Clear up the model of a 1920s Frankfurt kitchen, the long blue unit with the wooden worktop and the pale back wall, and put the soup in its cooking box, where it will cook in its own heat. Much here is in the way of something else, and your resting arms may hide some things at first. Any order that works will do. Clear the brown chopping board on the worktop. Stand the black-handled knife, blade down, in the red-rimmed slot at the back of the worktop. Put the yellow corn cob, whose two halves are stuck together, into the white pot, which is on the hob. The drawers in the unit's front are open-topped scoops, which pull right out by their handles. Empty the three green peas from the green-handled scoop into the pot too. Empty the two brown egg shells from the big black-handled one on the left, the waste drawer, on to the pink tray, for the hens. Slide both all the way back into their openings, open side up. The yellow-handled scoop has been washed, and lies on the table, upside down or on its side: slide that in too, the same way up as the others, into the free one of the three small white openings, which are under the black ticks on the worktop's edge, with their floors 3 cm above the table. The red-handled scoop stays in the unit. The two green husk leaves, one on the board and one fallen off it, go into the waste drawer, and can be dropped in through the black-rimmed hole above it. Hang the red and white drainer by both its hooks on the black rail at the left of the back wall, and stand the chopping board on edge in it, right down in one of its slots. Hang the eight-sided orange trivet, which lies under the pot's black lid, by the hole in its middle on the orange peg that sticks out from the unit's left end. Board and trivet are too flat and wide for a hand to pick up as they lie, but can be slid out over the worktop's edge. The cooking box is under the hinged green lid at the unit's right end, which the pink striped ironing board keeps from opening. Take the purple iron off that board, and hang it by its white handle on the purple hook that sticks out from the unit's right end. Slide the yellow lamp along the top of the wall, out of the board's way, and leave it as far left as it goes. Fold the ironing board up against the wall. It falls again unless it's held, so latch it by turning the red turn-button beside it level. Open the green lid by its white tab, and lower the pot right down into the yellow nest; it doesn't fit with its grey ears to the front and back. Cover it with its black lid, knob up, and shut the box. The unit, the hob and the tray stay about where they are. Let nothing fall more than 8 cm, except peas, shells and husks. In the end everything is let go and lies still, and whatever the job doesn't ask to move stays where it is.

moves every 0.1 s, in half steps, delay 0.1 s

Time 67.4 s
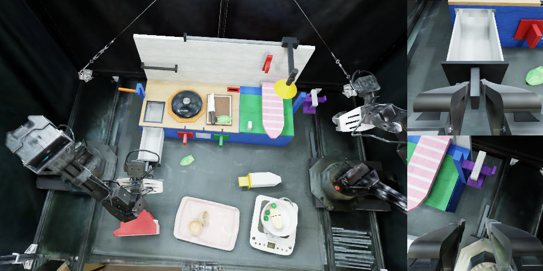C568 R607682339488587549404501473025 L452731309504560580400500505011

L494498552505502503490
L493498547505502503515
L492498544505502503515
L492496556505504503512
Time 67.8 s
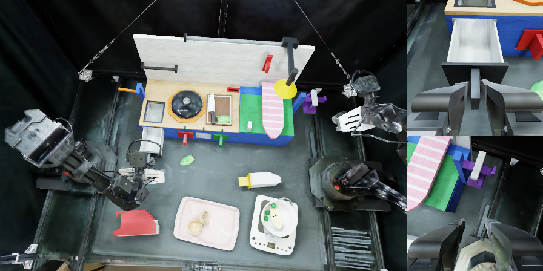C568 R607682339488587549404501473025 L453731317505560580400500505018

L492494568504502505500
L491494584506500506500
L490498590506500506500
L490500590504500505500
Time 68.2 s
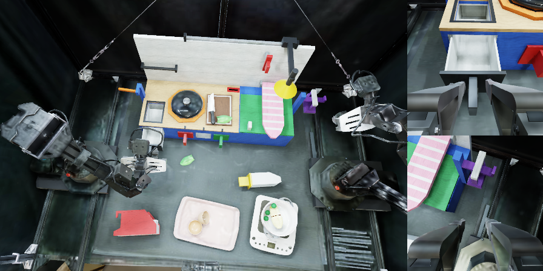C568 R607682339488587549404501473025 L454729328505560580400500506024

L491502588504502505500
L490502571504502505500
L489502557504502505500
L489504540504502505500
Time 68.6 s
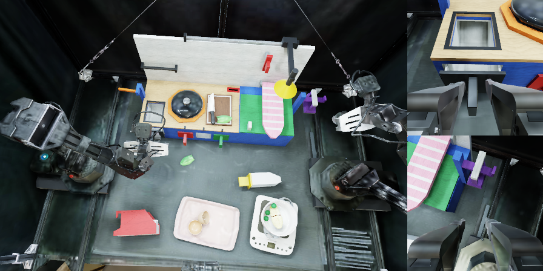C568 R607682339488587549404501473025 L455729341505559580400501506024

L488504535503502507500
L485504528503500507500
L481502528506498506500
L480490506507496504500
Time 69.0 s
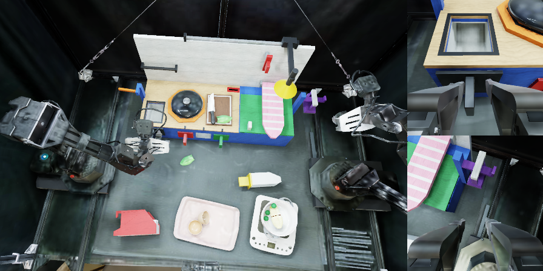C568 R607682339488587549404501473025 L456730342507561579400501509025

L482480484507496504500
L483466455507496504500
L492462429
L497468432
